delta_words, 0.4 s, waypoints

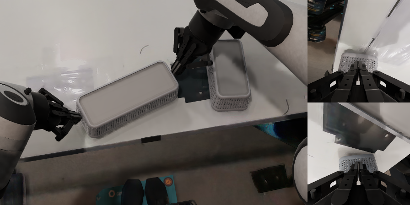R 59 802 521, -46 83 -31, 53 -3 -85, 1. L -179 792 385, 49 82 28, -50 0 87, 1. Camera 863, 0 88 47, 100 0 0

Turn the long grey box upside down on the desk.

R left 24 down 12 near 3 tipleft 2 close 1 L right 20 down 16 away 10 ccw 1 close 1
